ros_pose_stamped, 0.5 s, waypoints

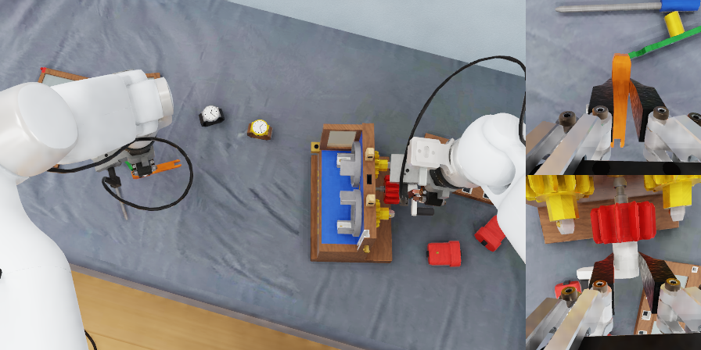R 543 -72 140, 5 23 -97, 98 16 9, 20. L 472 396 64, -4 6 -100, 84 54 0, 14. Camera 85 59 1417, 31 9 -95, 27 -96 0
right_pose: {position: {x: 0.5429, y: -0.0720, z: 0.1401}, orientation: {x: -0.640, y: -0.760, z: -0.104, w: 0.054}}
right_gripper: {position: 0.0199}
left_pose: {position: {x: 0.4722, y: 0.3959, z: 0.0639}, orientation: {x: -0.479, y: -0.877, z: -0.018, w: 0.033}}
left_gripper: {position: 0.0137}

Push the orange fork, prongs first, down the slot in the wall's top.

right_pose: {position: {x: 0.5426, y: -0.0668, z: 0.1404}, orientation: {x: -0.636, y: -0.762, z: -0.107, w: 0.057}}
right_gripper: {position: 0.0000}
left_pose: {position: {x: 0.4719, y: 0.3959, z: 0.0641}, orientation: {x: -0.479, y: -0.877, z: -0.018, w: 0.033}}
left_gripper: {position: 0.0000}
